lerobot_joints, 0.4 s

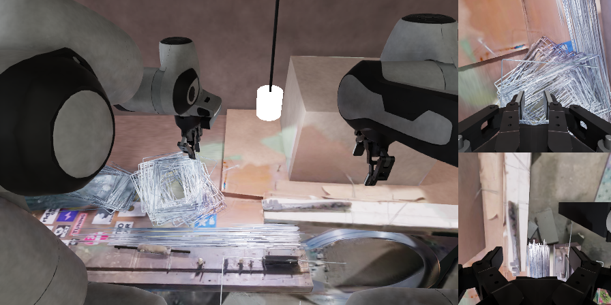R joints -1 -41 0 -153 -1 113 45, 335 -257 313, 3 -2 -100, -100 1 -3, 85. L joints -6 -4 -5 -134 0 130 50, 491 161 222, 1 0 -100, -96 26 -1, 26. Camera -122 22 792, 73 4 -69, 3 -100 -3
{"right_j1.pos": -0.8, "right_j2.pos": -41.5, "right_j3.pos": 0.4, "right_j4.pos": -152.9, "right_j5.pos": -0.8, "right_j6.pos": 113.1, "right_j7.pos": 45.4, "right_grip.pos": 100, "left_j1.pos": -5.5, "left_j2.pos": -3.8, "left_j3.pos": -4.6, "left_j4.pos": -133.7, "left_j5.pos": -0.5, "left_j6.pos": 130.4, "left_j7.pos": 50.3, "left_grip.pos": 30}

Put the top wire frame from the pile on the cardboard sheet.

{"right_j1.pos": -0.8, "right_j2.pos": -41.5, "right_j3.pos": 0.4, "right_j4.pos": -152.9, "right_j5.pos": -0.8, "right_j6.pos": 113.1, "right_j7.pos": 45.4, "right_grip.pos": 100, "left_j1.pos": -6.3, "left_j2.pos": 6.8, "left_j3.pos": -5.3, "left_j4.pos": -125.8, "left_j5.pos": 0.7, "left_j6.pos": 132.5, "left_j7.pos": 52.2, "left_grip.pos": 30}
